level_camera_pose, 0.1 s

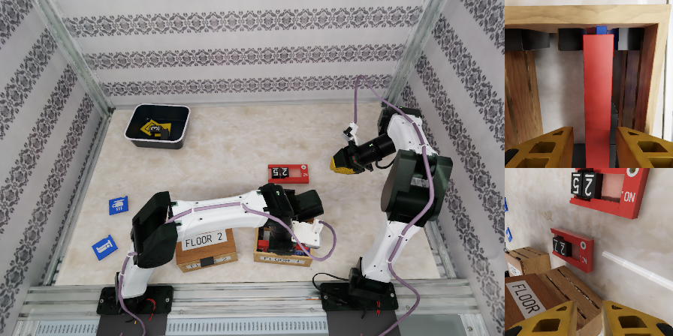R 223 746 497, -73 69 0, 68 72 10, 14. L 67 808 294, 16 99 0, -10 2 -99, 25. Camera 893, -2 83 56, 100 3 0
R556687374427569500568572510014 L517702324516599500490502401025

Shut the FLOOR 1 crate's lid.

R544676370435576498576565499012 L511691325513599498487500401024
